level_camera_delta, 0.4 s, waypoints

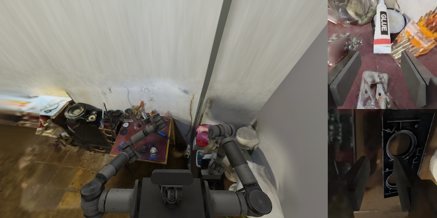R 379 1339 316, 17 97 -16, 98 -18 -5, 21. L -171 1021 763, -34 75 57, 86 0 51, 37. Camera 1470, -2 76 65, 100 2 0

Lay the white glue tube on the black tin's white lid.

R500500500500499498501 L503485492501502500499
